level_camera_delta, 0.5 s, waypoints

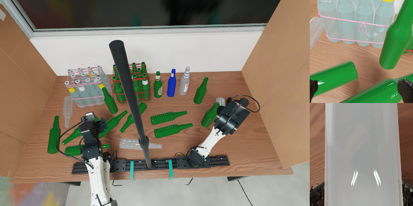R 459 968 548, -10 85 52, 93 27 -26, 63. L -359 796 400, -31 43 85, 94 1 34, 90. Camera 1008, -1 84 55, 100 1 0

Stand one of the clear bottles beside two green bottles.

R513433494500489487459 L501500500500500500501
